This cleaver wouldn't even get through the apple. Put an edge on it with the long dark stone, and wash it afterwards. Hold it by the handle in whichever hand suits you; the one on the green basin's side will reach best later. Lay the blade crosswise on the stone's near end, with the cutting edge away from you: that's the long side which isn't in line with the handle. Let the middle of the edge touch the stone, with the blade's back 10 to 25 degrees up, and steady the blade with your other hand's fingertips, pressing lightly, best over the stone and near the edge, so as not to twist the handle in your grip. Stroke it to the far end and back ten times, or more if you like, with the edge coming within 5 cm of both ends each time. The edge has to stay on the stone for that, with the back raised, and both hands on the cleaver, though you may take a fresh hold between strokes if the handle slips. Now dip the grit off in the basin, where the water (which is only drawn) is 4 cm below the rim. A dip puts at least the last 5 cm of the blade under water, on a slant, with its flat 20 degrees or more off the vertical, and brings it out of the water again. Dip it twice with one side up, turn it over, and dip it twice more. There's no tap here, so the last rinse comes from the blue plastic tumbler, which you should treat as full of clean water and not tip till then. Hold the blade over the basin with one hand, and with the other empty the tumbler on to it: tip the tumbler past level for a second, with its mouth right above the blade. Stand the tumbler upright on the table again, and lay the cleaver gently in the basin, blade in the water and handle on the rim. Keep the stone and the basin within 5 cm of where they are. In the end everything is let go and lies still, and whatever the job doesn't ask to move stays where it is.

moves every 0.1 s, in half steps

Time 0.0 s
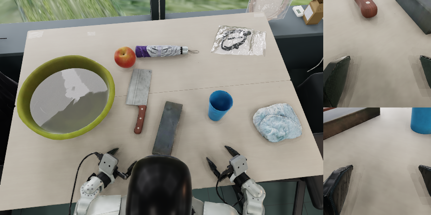C565 R549707301449529581585506552082e557682222 L468709300554539575582495443082e441681222

L499494512498500498463
L496486524498500498463
L491474545494498496476
L488464557492498495495
L491462563489494493500
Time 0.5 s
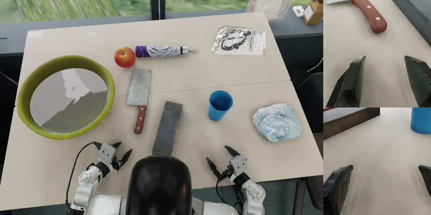C565 R549707301449529581585506552082e557682222 L467705308555540574582492444045e437685231

L491466563488492495500
L499474564488486497500
L505480568488480501500
L517494565488472505500
L527502562491468509500
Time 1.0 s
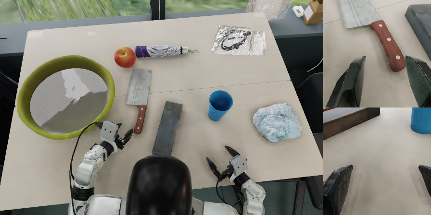C565 R549707301449529581585506552082e557682222 L468698323546543578588489454045e437690250

L532512552491466513500
L530514544493468515500
L523514536495472516500e548510548
L512510523497484512500e520500530
L516506519497490508500
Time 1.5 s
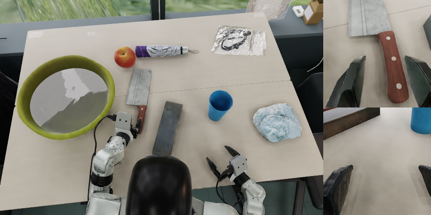C565 R549707301449529581585506552082e557682222 L474700333523549584597496475045e450695263

L518500519498490504500
L520500521498488504500
L510502519500488506500
L509500517500490506500
L509498517502492506500
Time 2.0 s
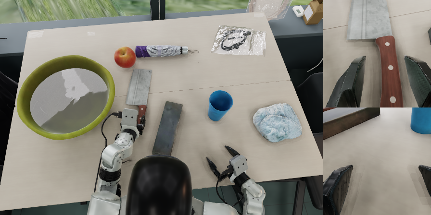C565 R549707301449529581585506552082e557682222 L477701336515550585599498484045e456695267

L513496517502492504500e511496517
L513496517502492504500
L515494511
L511494507
L508492505
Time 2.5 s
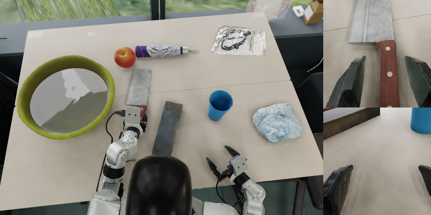C565 R549707301449529581585506552082e557682222 L478701338509550586599501489045e458695268

L508492503
L508492503
L508492503
L506492504
L504496502
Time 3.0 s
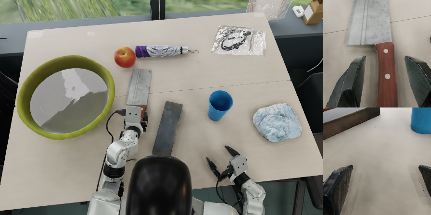C565 R549707301449529581585506552082e557682222 L478700339510550586599501488045e458695269

hold
hold
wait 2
L501508512492500501500
L504518522486500503500
L505536534476500504500
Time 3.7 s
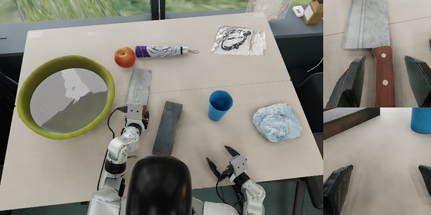C565 R549707301449529581585506552082e557682222 L480701342510553584599501487045e459694272

L503552538470500504500
L501554532474500502500
L496550520482498503500
L493530511492498503500
L496510506
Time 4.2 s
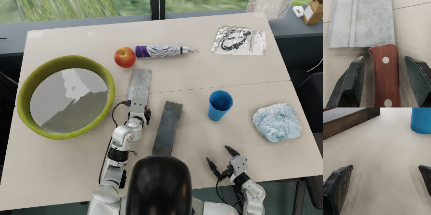C565 R549707301449529581585506552082e557682222 L480710346510565576599500487045e460691278

L496498504500500502460
L496494504502498502460
L496496502502498502469
L498496502502500500469
L498496502502500500469
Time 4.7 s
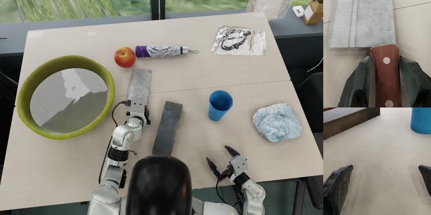C565 R549707301449529581585506552082e557682222 L480710346510565575599500487032e460691278

L498496502
L498496502
L498496502
L498496502
L498488502504502500490
L500482502506504500490
L496458504514510497490
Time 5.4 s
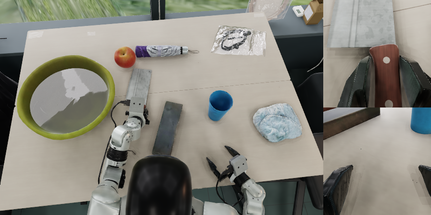C565 R549707301449529581585506552082e557682222 L479709347510563577599502485032e458690278

L496438506518516495490
L493422509522520494490
L493416511521520492490e451476514
L499434512517514493490e463480511
L505462508511506491490
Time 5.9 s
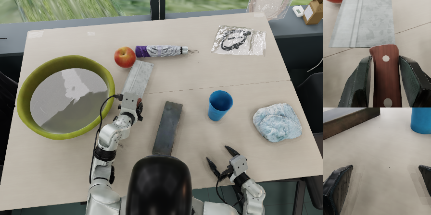C565 R549707301449529581585506552082e557682222 L477697348520554581597503474031e450687280

L512484503505502492490
L504488504504500496490
L502490504
L502490504
L500490504
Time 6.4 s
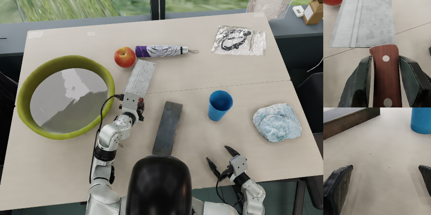C565 R549707301449529581585506552082e557682222 L478696348522553582596501473031e450687280

L498492504
L498496504
hold
hold
hold
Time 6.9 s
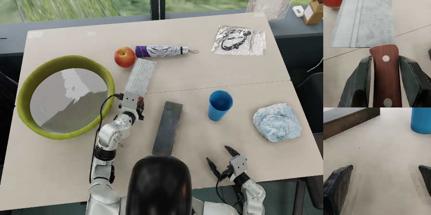C565 R549707301449529581585506552082e557682222 L478695348522553582596501473031e450687280

hold
L501500490502508500490
L502500480502516500490
L507498461502532500490
L516500449500544500490
L517498440500550500490
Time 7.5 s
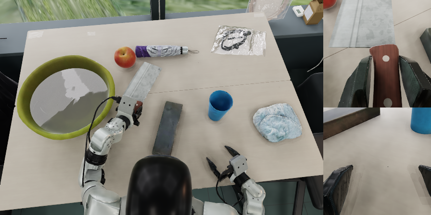C565 R549707301449529581585506552082e557682222 L477695343533552578591502460031e443685277

L521498438500550498490
L519498438500550498490
L517498440500550498490
L515500441500550498490
L512500443502548498490
